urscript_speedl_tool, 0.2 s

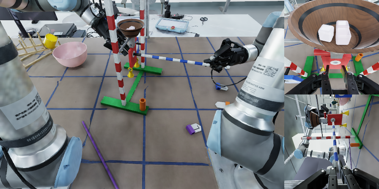R 262 376 528, -95 0 -31, 0 100 -1, 10. L -76 369 615, 67 71 -21, -30 0 -95, 34. Camera 579, -1 73 68, 100 2 0

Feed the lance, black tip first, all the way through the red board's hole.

speedl(in_tool([0.055, -0.001, 0.080, 0.00, 0.00, 0.00]), a=5) # right
rq_move(254) # right
speedl(in_tool([0.000, 0.000, 0.000, 0.00, 0.00, 0.00]), a=5) # left
rq_move(157) # left
